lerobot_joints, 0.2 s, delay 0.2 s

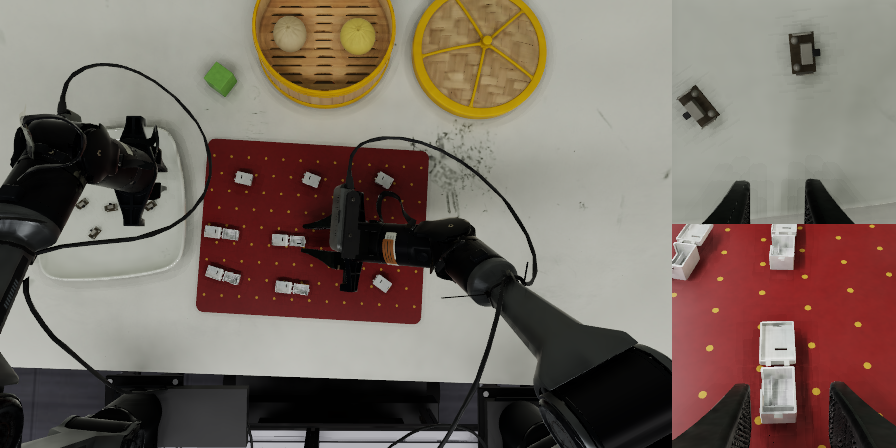R joints 28 118 -52 -79 -48 33, 276 39 34, 3 85 -52, 100 -4 0, 30. L joints -6 107 -73 0 58 -95, 358 273 56, 3 0 -100, 100 2 3, 20. Camera 267 6 696, 5 0 -100, 3 -100 1
{"right_j1.pos": 27.5, "right_j2.pos": 117.9, "right_j3.pos": -52.2, "right_j4.pos": -78.6, "right_j5.pos": -47.8, "right_j6.pos": 32.8, "right_grip.pos": 30, "left_j1.pos": -5.8, "left_j2.pos": 107.0, "left_j3.pos": -72.9, "left_j4.pos": -0.1, "left_j5.pos": 58.3, "left_j6.pos": -95.3, "left_grip.pos": 20}

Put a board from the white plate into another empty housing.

{"right_j1.pos": 27.7, "right_j2.pos": 118.1, "right_j3.pos": -52.3, "right_j4.pos": -78.7, "right_j5.pos": -48.1, "right_j6.pos": 32.9, "right_grip.pos": 30, "left_j1.pos": 0.4, "left_j2.pos": 108.7, "left_j3.pos": -76.0, "left_j4.pos": -0.6, "left_j5.pos": 60.6, "left_j6.pos": -92.5, "left_grip.pos": 21}
